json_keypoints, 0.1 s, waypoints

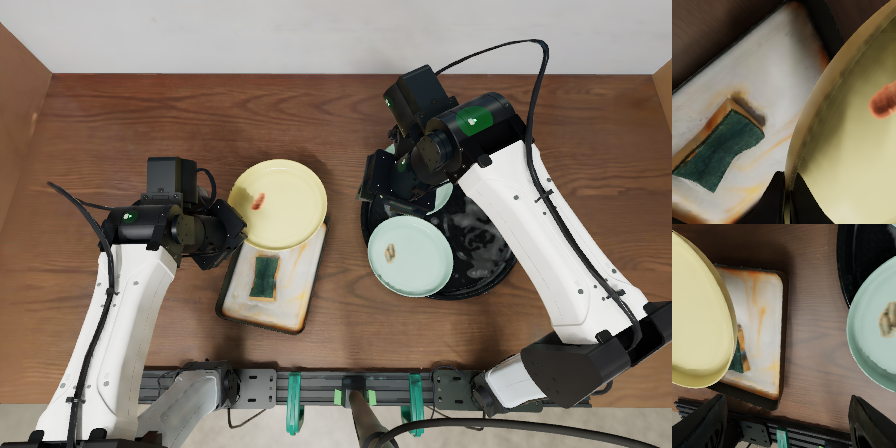R 301 -29 242, 5 36 -93, -17 -92 -36, 59. L 265 211 157, 27 -27 -92, 64 -67 38, 3. Camera 65 35 786, 34 0 -94, 1 -100 0
{"right": {"points": [294.1, -72.2, 353.4, 307.4, 7.1, 255.9, 293.9, -65.7, 227.2]}, "left": {"points": [232.2, 244.0, 267.4, 272.2, 203.5, 161.1, 257.5, 219.0, 152.2]}}

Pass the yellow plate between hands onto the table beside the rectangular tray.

{"right": {"points": [288.8, -78.1, 360.1, 301.9, 1.6, 262.7, 288.2, -72.0, 233.7]}, "left": {"points": [196.2, 306.6, 260.1, 236.7, 270.5, 152.7, 222.7, 282.6, 145.2]}}
